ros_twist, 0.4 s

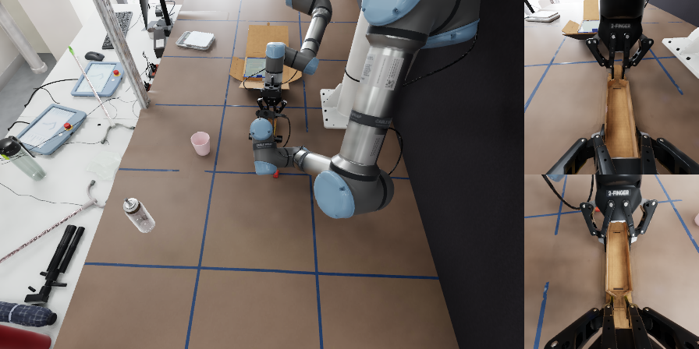R 370 97 26, 3 34 -94, 99 -10 0, 22. L 385 223 14, -7 -57 -82, -99 11 0, 55. Camera 372 1111 1020, 2 -57 -82, -100 -3 -1

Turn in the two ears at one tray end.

right_twist: {linear: {x: -0.003, y: -0.014, z: 0.040}, angular: {x: 0.00, y: 0.00, z: 0.00}}
right_gripper: {position: 0.023}
left_twist: {linear: {x: 0.000, y: 0.000, z: 0.000}, angular: {x: 0.00, y: 0.00, z: 0.00}}
left_gripper: {position: 0.014}
